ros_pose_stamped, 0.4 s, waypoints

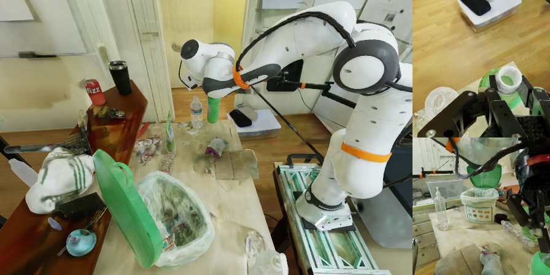R 445 -436 254, -25 -60 -76, -93 37 1, 32. Camera 455 408 727, 2 -73 -68, -100 -3 0
pose: {position: {x: 0.4451, y: -0.4365, z: 0.2543}, orientation: {x: 0.527, y: -0.775, z: 0.191, w: 0.292}}
gripper: {position: 0.0319}

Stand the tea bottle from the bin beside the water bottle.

pose: {position: {x: 0.4487, y: -0.4609, z: 0.2193}, orientation: {x: 0.563, y: -0.744, z: 0.211, w: 0.291}}
gripper: {position: 0.0002}
